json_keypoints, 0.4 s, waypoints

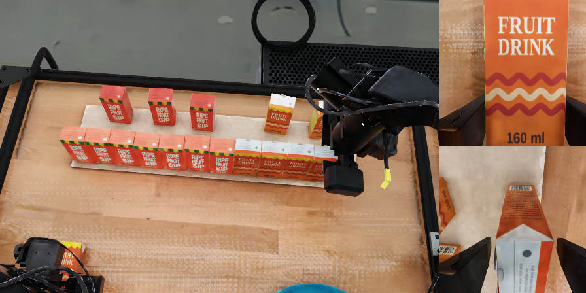R 183 -212 95, -1 17 -98, -100 1 1, 50. L -76 258 17, 26 0 -97, -1 -100 0, 47. Camera -160 -30 848, 42 2 -91, 8 -100 1
{"right": {"points": [183.5, -232.6, 213.5, 217.7, -212.3, 95.0, 147.8, -211.3, 95.7]}, "left": {"points": [-106.9, 258.7, 133.3, -76.3, 224.6, 17.4, -75.9, 291.8, 17.3]}}

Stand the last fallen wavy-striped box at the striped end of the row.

{"right": {"points": [181.8, -236.6, 249.3, 217.0, -213.1, 131.6, 146.4, -215.1, 131.3]}, "left": {"points": [-106.7, 258.7, 147.4, -76.1, 232.5, 31.4, -75.8, 283.8, 31.3]}}
